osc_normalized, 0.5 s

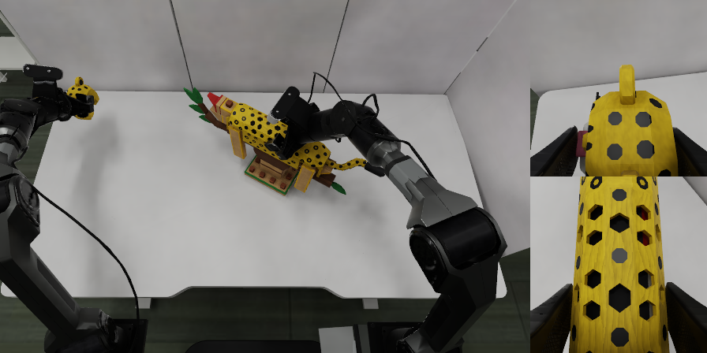R 428 -34 193, 32 57 -76, 87 -49 1, 62. L 549 469 146, 75 -3 -66, -8 -100 -4, 61. Camera 4 -2 856, 43 -1 -90, 2 -100 2

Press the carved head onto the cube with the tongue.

[0.000, 0.000, 0.000, 0.000, 0.000, 0.000, 0.57, 0.053, -0.524, 0.450, 0.005, -0.096, -0.214, 0.57]
